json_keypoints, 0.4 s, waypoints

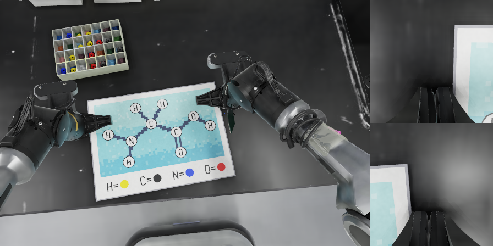R 441 -96 16, 26 -2 -97, 7 -100 4, 0. L 397 253 14, 25 6 -97, 10 -99 -3, 0. Camera 218 48 632, 27 -6 -96, -9 -100 4
{"right": {"points": [410.4, -93.9, 131.9, 440.4, -86.4, 15.6, 441.9, -106.3, 16.4]}, "left": {"points": [367.1, 246.3, 130.2, 398.0, 243.0, 13.8, 396.0, 262.9, 14.5]}}

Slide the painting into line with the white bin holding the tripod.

{"right": {"points": [403.5, -107.9, 137.7, 435.4, -96.3, 22.1, 436.6, -116.3, 22.2]}, "left": {"points": [378.9, 200.5, 146.8, 412.1, 192.8, 31.3, 410.8, 212.8, 31.4]}}
